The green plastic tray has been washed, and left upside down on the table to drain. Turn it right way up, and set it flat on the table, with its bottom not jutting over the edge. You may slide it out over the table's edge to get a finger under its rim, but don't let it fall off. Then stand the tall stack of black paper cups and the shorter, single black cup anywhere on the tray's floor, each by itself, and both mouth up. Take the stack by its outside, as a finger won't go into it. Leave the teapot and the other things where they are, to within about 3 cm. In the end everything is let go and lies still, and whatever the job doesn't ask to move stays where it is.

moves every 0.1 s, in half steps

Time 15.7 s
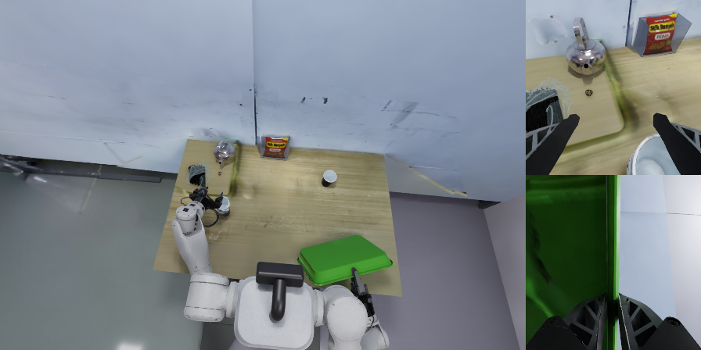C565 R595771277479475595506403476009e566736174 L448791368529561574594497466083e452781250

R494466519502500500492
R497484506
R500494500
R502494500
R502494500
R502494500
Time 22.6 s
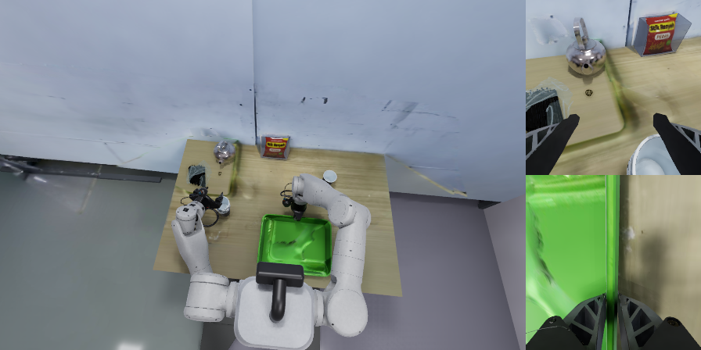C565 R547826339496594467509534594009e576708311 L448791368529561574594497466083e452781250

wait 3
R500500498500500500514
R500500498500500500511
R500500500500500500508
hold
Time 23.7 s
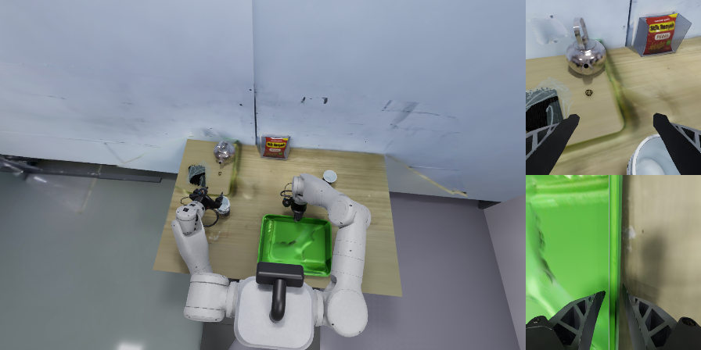C565 R547826339496594466509534594028e576707311 L448791368529561574594497466083e452781250

R501474510500500500508
R502456516e486466500
R503440524512502498500e499434492 Le521502509
R505434524524500495500 Le526504511
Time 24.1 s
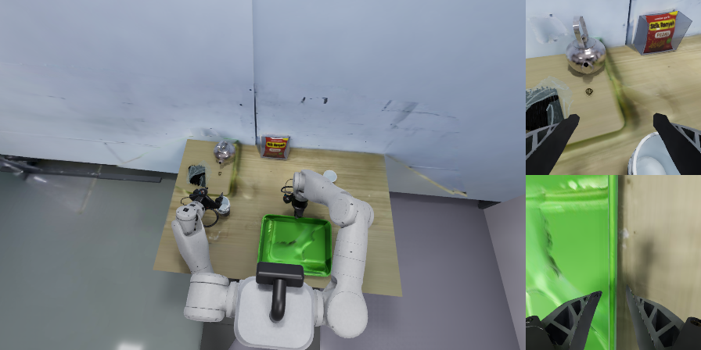C565 R548818342497595469510531595032e575701311 L448792368529562573594498465083e454782251

R502436518524500497500 L502496502
R513462520521512505505
R527486525519526510505
R540496525518532512508
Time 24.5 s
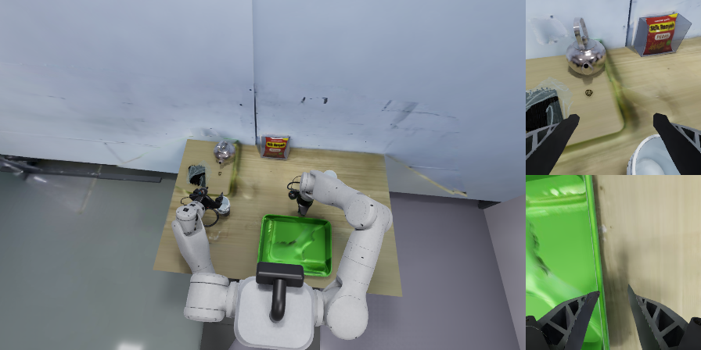C565 R551810347493599486519515597036e585691306 L448791368529561574594497466083e455782251

R534496526518530512506 Le522502511
R536496527518532512508 Le524502511
R534494528518532514506 L502498502
R536496527518530512508 L500500500
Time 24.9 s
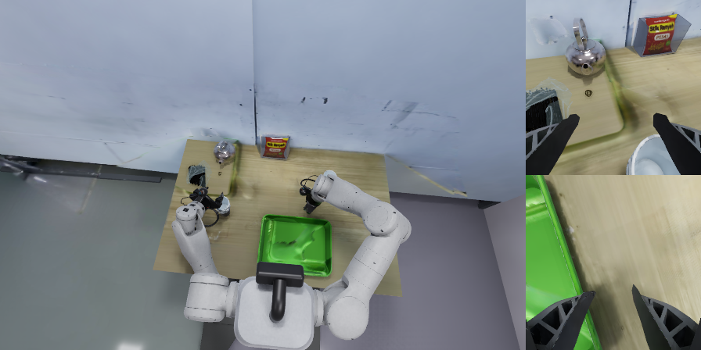C565 R560810354483598505543503590046e599691299 L448791368529561574594497466083e458782252

R534496528520530511506
R534496528520532513508
R536496527518532514505
R536496527518530512508e536508469
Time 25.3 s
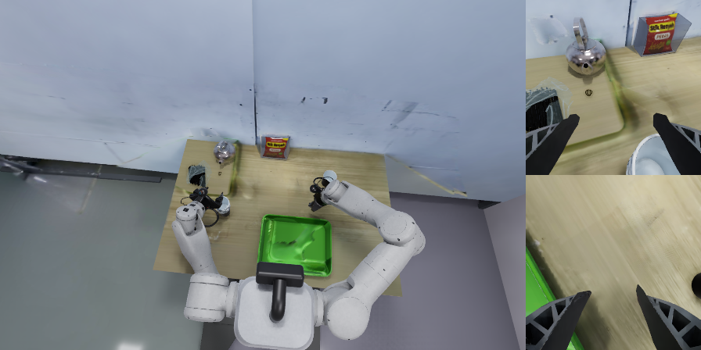C565 R568809361478595524563495578055e609694291 L448791368529561574594497466083e458782253

R534496528518530512506e533510471 Le513500508
R538496527518532512508 Le515500508
R538498527518532512505
R529500520515526510508 L498494472502504500500
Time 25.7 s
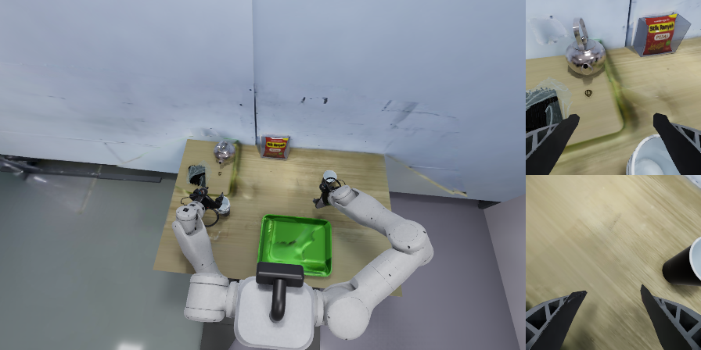C565 R575808367478589539577492563064e615696286 L448791368529561574594497466083e460782253

R522500517513522510506 L498486442504508499500
R522500517513520508500 L494488426504506501500
R525500519513522508506e507504491 L496492424502506502500
R525498519513522508506e505502495 L498494424502508500500
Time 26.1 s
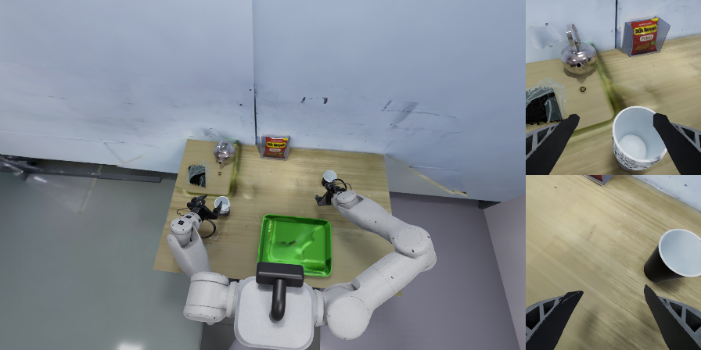C565 R581807372480582554588491547072e619699283 L449787354534557575591499459083e460781241

R528500516511520507500 L496494426502508500500e488486427
R527500519511522509506 L500526441502506500500e498484428
R527500519513524508505 L502562455501506504500
R527498519513522508500 L509574462500504500500
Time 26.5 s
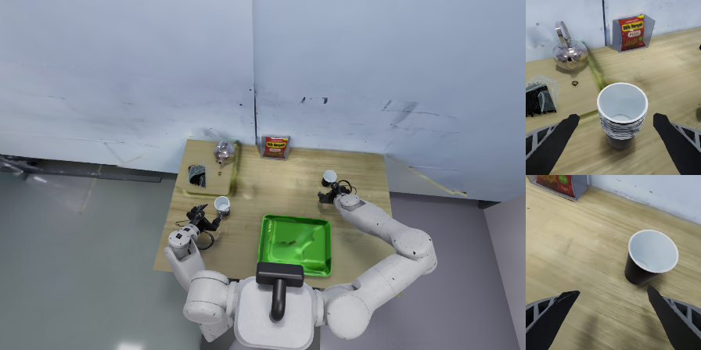C565 R587807375484576563594492533078e620702281 L449790345537555575589501455083e460779230

R527504521513522510500e497506506 L509570479
R530506526513522508500e490504515 L507562491496500499500e506494481
R529508520511520505500 L510550499e496496488
R515506510506512503500 L505532495
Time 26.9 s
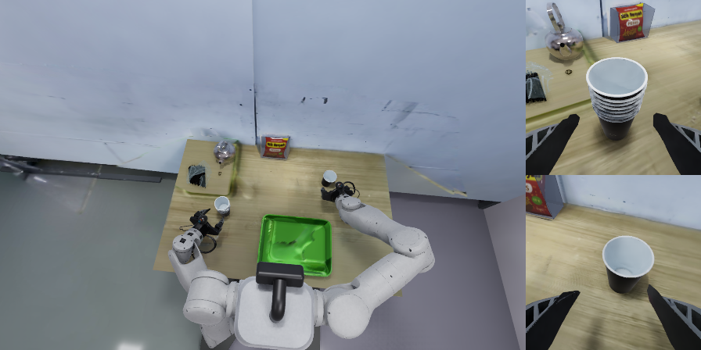C565 R592807380491569572599496517078e619703283 L451802343538555574589500454083e463778225

R509506509504508503500 L506526497500502500500
R514504514504510503500e486496518 L506526499
R514506514504510503500e483494522 L506530497
R510502511504506501500 L506524497
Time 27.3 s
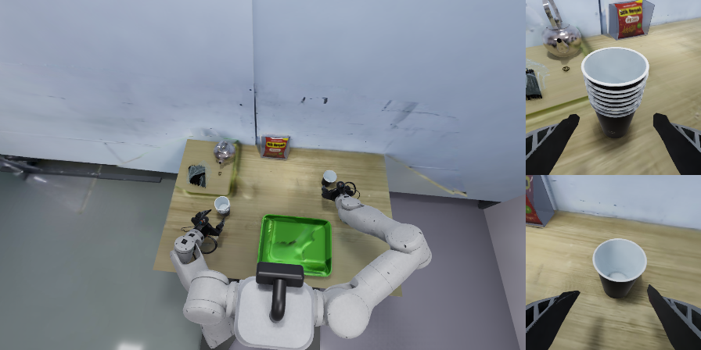C565 R595808383494566575599498510078e617704285 L451806343539554575589501454083e464778225

R509504509504506501500 L506520497
R509506507504506501500 L506518499
R507504507504506501500e484494518 L504518497
R507502507502506502500e483492520 L504518497498502500500
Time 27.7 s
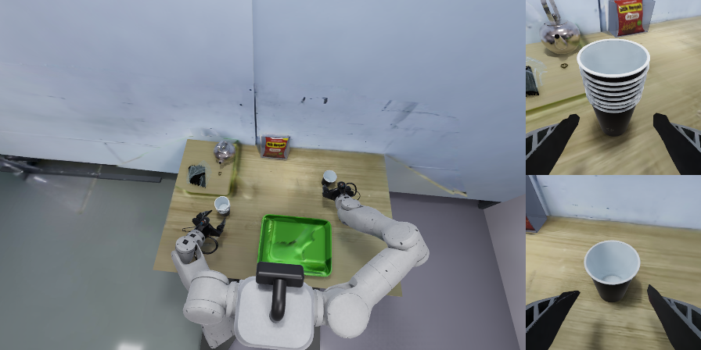C565 R596809384496564577600499506078e616704287 L452808343539554575589500454083e465778225

R505502507502504502500 L504516499
R505500505 L504512499
L502506500
L502504498
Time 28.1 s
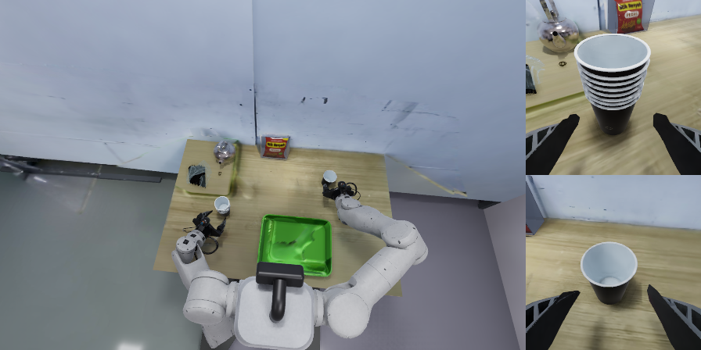C565 R597809385497563578600500504078e615704288 L452810343539554574589500453083e465778225

L502504498
L502504498
L502504498
hold
hold
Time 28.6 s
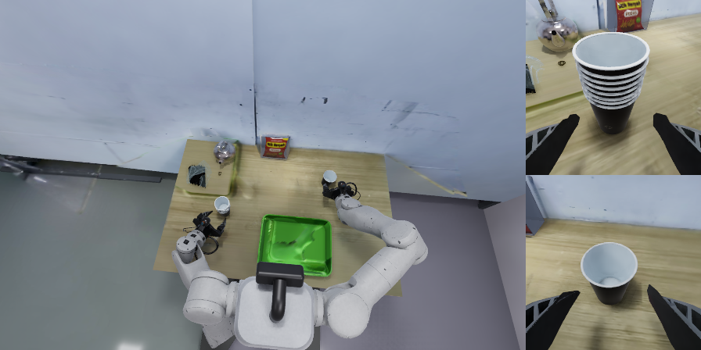C565 R597809385497563578600500504078e615704288 L452810343539555574588500453083e465778225

hold
hold
R494514517 L506512517
R490526532 L512520531
R491522521 L514512526
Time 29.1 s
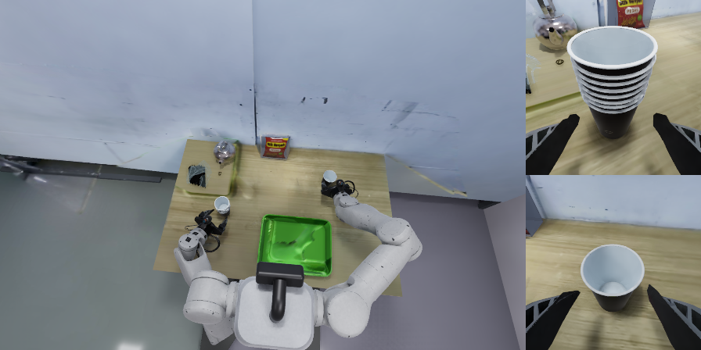C565 R595812389497563578600500504078e612707291 L454813346539555574588500453083e466779228

R498518518e471506528 L511508521
R501518522e468506531 L511512521
R503518522 L513514522
R504518514 L511510519
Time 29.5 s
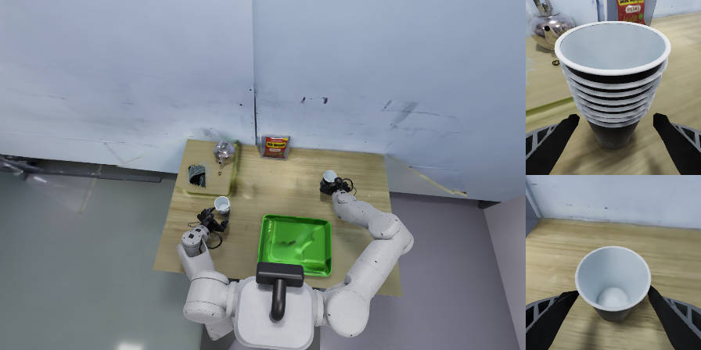C565 R595815393497563578600500504078e607709296 L456815350539555574588500453083e466780231

R500514512 L508508515
R499510510e476502519 L508506511
R501510510e472498520 L507506509
R503508510 L505506509
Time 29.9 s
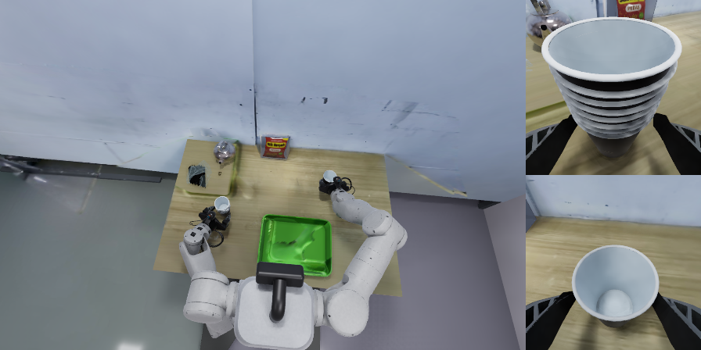C565 R595817395496563578600501504078e604710299 L457816352539555574588500453083e466780232

R503506510 L505506509
R501510506 L505506509
R501506504 L505502507
Re489496508 L503500504
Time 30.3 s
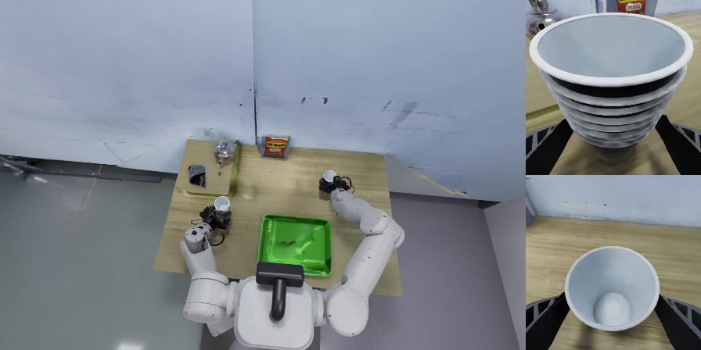C565 R595818397497563578600500504078e603712300 L457817354539555574588500453083e466780234

Re489494508
hold
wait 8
L501500494
L501498490
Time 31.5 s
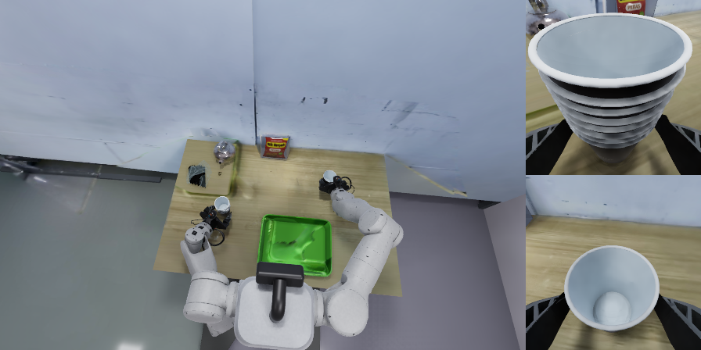C565 R595818396497563578600500504078e601711301 L458817353539555574588500453083e466780233

L502496486
L502496486
L502496486
L501496490
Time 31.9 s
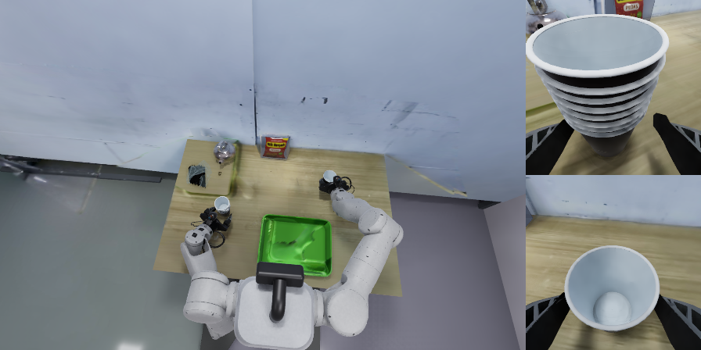C565 R595818396497563578600500504078e601711301 L458817351539555574588500453083e467780231

L499498494
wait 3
L498500502
L499502508
L500504512
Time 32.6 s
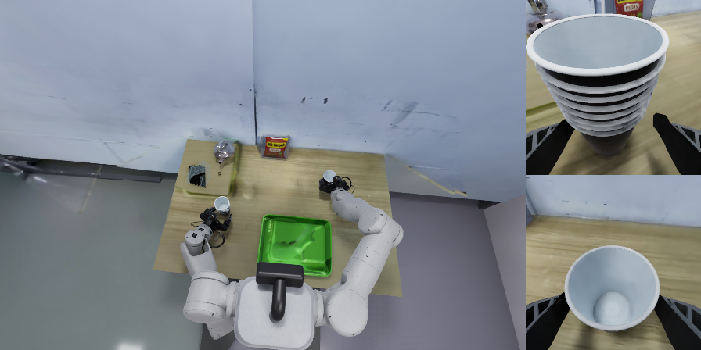C565 R595818396497563578600500504078e601711301 L458817351539555574588500453083e467780232

L498502514
L498502514
L499502510
L501502504
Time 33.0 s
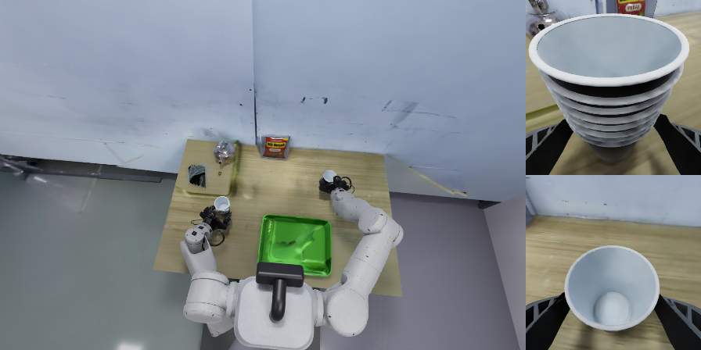C565 R595818396497563578600500504078e601711301 L458817353539555574588500453083e466780233

hold
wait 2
R500500500500500500494 L500500502500502500494
R500500500500500500494 L500500502500500500494
R500500500500500500488 L500500500500500500488
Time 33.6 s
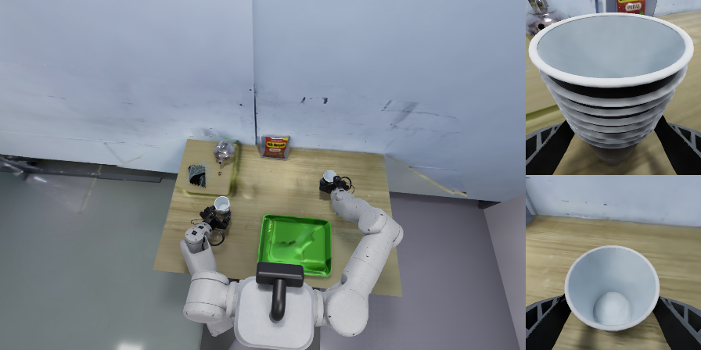C565 R595818396497563578600500504072e601711301 L457817354539555574588500453076e466780234

R500500500500500500488 L500500500500500500488
R500500500500500500488 L500500500500500500488
R500500500500500500488 L500500500500500500488
R500500500500500500494 L500500500500500500488
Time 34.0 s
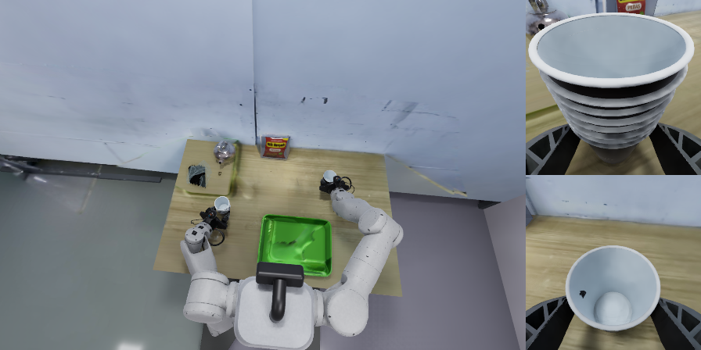C565 R595818396497563578600500504066e601711301 L458818354539555574588500453062e466780234

R500500500500500500494 L500500500500500500488
R500500500500500500494 L500500500500500500494
R500500500500500500504 L500500500500500500494
R491474481500498500500 L513476492500504500494
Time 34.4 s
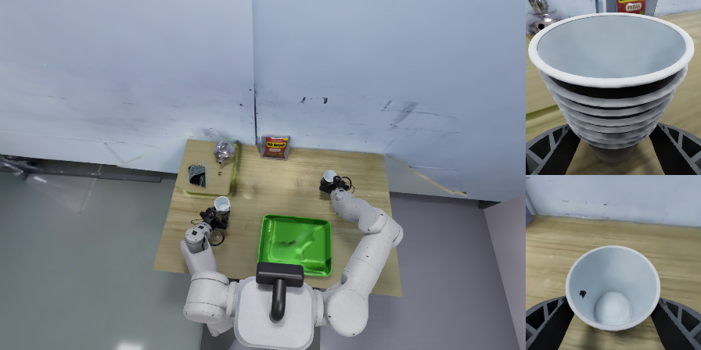C565 R595818396497563578600500504066e602709300 L458817353540555574588500453062e466780233

R485448462500496500500 L528454486500508500504
R478436438500490500500 L549442475502514500500
R471442419500486500500 L564444465502520500500
R473454421500488500500 L562454465500522500500
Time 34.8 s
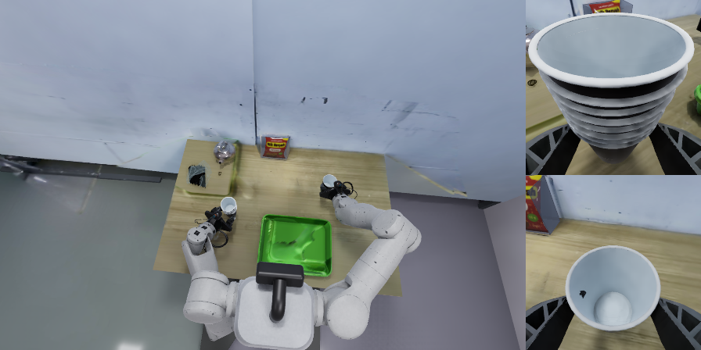C565 R590806383491563577599500512066e607696294 L469806348548554569582500443062e466779230

R475462433498490500500 L555464471500520500500
R480468442498492500500 L549468473500518502500
R480472440500492500500 L551474471500518502500
R477478434500490500500 L553476471500520500500
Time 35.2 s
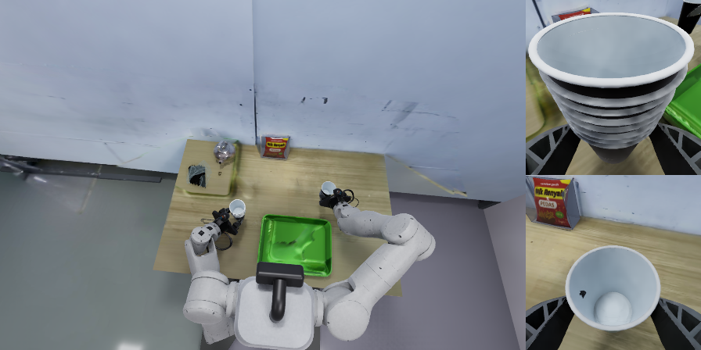C565 R585800370486563576598499519066e610687288 L479800342557555562574500432062e463778227

R477482434500488500500e522476465 L553480471500520500500e468494484
R479488434500488500500e524484465 L555486471500520502500e464494485
R477494432498490502500 L556494466500522502500
R475498431498490502500 L556496468500522500500
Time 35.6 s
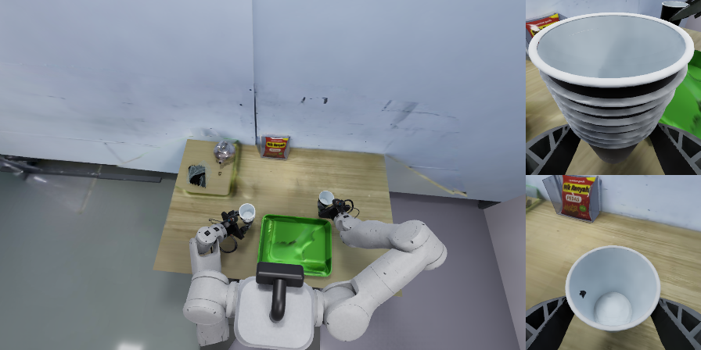C565 R580798357479563575596500527066e613683282 L491797336565555553563500422062e458777225

R477500430500490500500 L558498468500522500500
R476502429500488500500 L562498467500524500500e463496497
R477502432498488500500e511494480 L560498468500524500500e458496502
R479502434498490500500e513496478 L560502464500524502500
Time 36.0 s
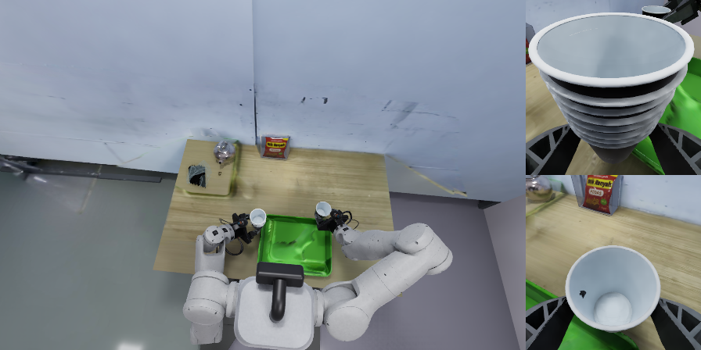C565 R575798343472563573593500536066e614681280 L503797330573555541549500413062e453777225

R479500432500490500500 L564500463500524500500
R477500432500490500500 L562500465500524500500
R477506432498490500500 L557504470502522500500e470500516
R477510430498488500500e518510481 L557508472502520500500e466500519
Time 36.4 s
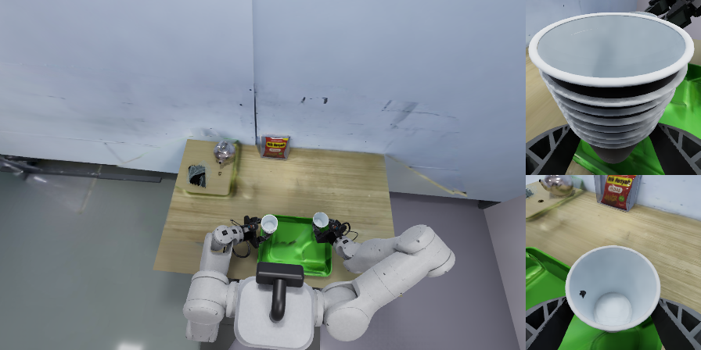C565 R570798329466563570590499544066e615681278 L516797323579554529535500406062e450777227

R477512430498488500500e525516474 L553514471500520502500
R482528442498494500500 L547530476500516500500
R485546451498496500500 L540544481500514500500
R486550455498496502500 L534548481498510500500
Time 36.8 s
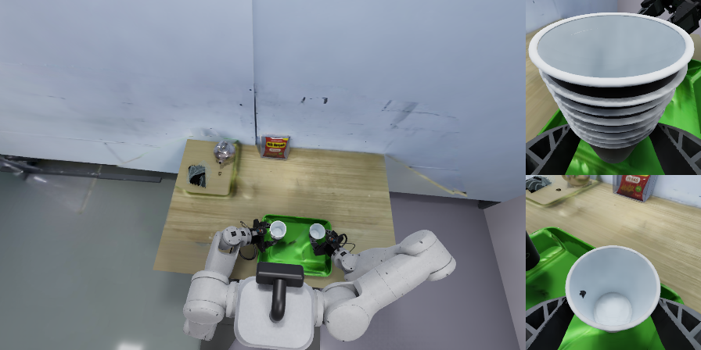C565 R567804318462563568587499549066e620688276 L525804318581555520524500403062e448777229

R491530475e522540487 L521526491
R496528486e522536483 L509524495
R497530494 L506530499e494498501
R499534492 L505534495e494500501
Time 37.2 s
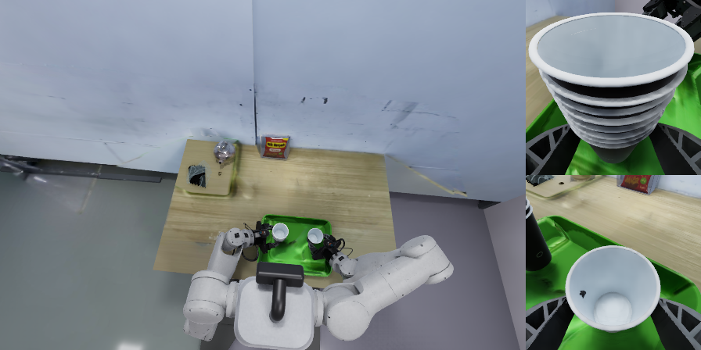C565 R566810315462563568587500549066e623696275 L527810317582554519523500403062e448777229

R497528494500498500500 L503526496500502500500
R497522496 L504520497
R499518496 L504516497
R499514496e510518487 L504514497
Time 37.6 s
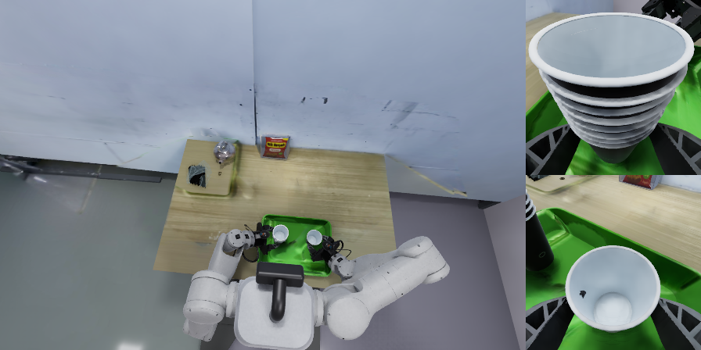C565 R565814314461563567587500550066e624701275 L528814316582554519522501402062e448777229

R500514498e512516482 L504512497
R500512498 L502512500
R498512498 L502512500
R500510498 L502510500
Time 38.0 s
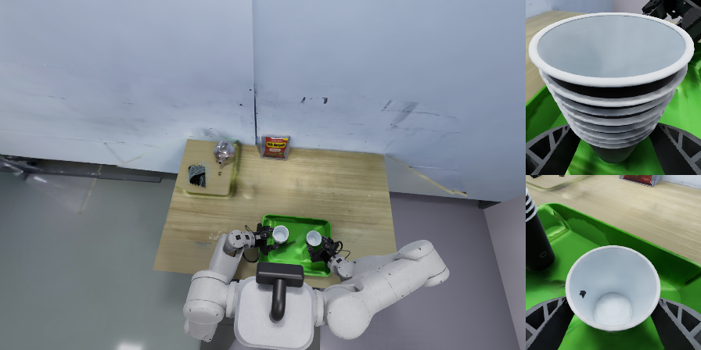C565 R565817314461563567587500550066e625704273 L528816316582555519522500402062e448777229

R500506500 L502504500
hold
hold
hold
hold
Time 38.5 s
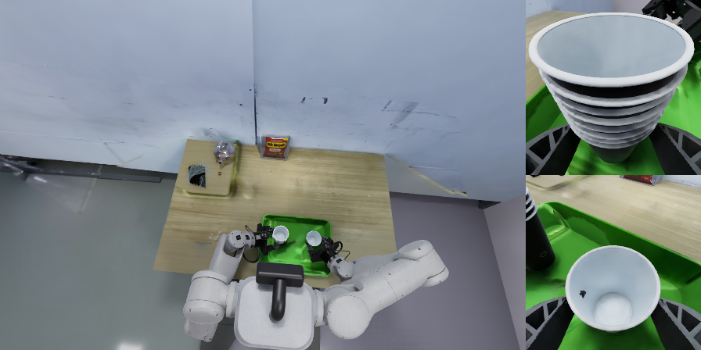C565 R565817314461563567587500550066e625705273 L528816316582554519522500402062e448777229

R500500500500500500517 L502502500500502500521
R500500500500500500517 L500502500500502500521
R500500500500500498511 L500500500500500500514
hold
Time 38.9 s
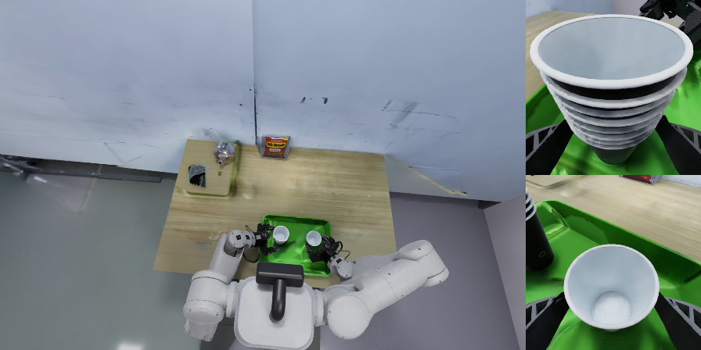C565 R566818314462563567587499550081e625704273 L528816316582554518522500402081e448777229

hold
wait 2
R508484485 L481486496
R516470470 L463474493
R528454454 L442460490
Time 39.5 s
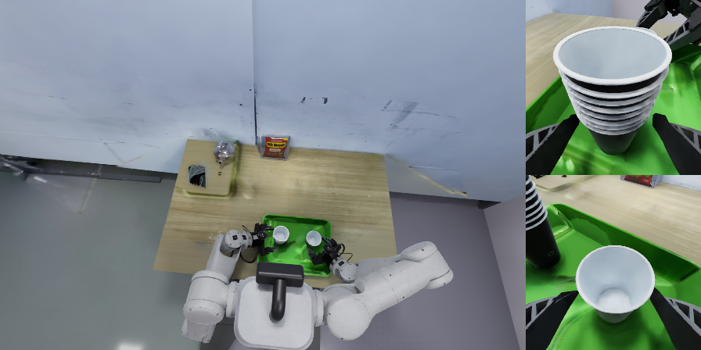C565 R566814311461563567586499550081e626701271 L525813315582554518522500402081e447777228

R535442445 L431452485
R534430451e483412480 L436438486
R529420460e473402479 L446428489
R516448482 L471452494e466488501
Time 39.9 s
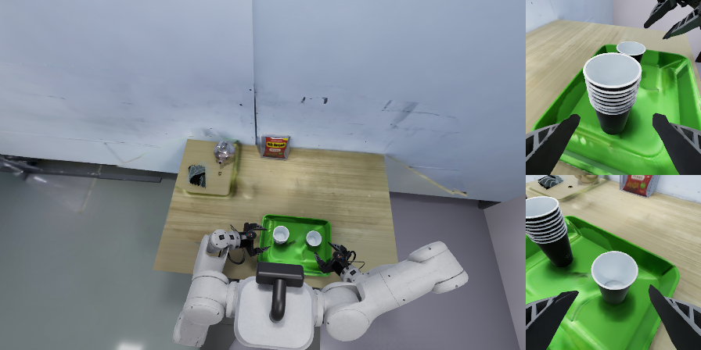C565 R572800301461563567586500550081e622684268 L513801312582554518522500402081e440773224

R507486495 L490486499e478492503
L497504496
hold
hold
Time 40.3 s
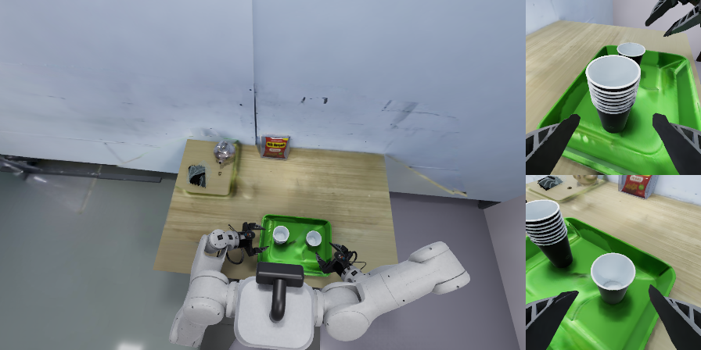C565 R573798301462563568587499550081e621682268 L512799312582554519522500402081e437772224

hold
hold
hold
hold
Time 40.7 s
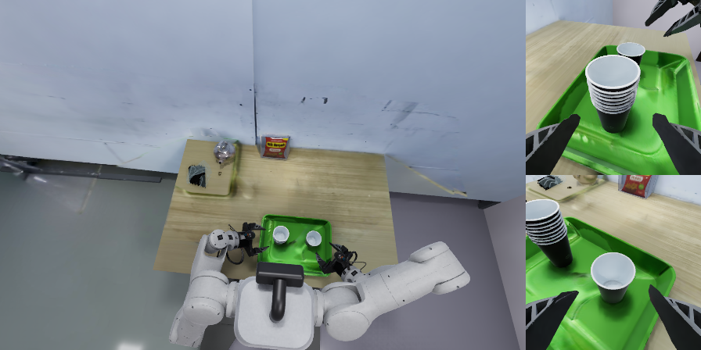C565 R573798301462563567587499550081e621682268 L512799312582554518522500402081e437772224

hold
hold
hold
hold
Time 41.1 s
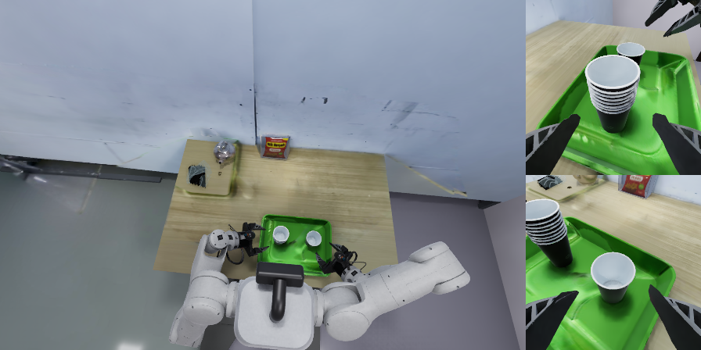C565 R573798301462563567587499550081e621682268 L512799312582554518522500402081e437772224

hold
hold
hold
hold
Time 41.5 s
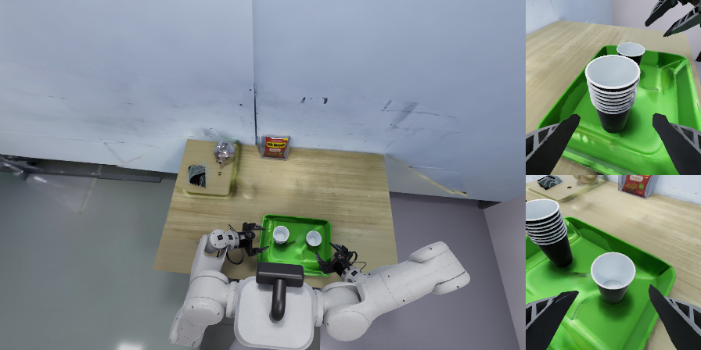C565 R573798301462563567587499550081e621682268 L512799312582554518522500402081e437772224

done
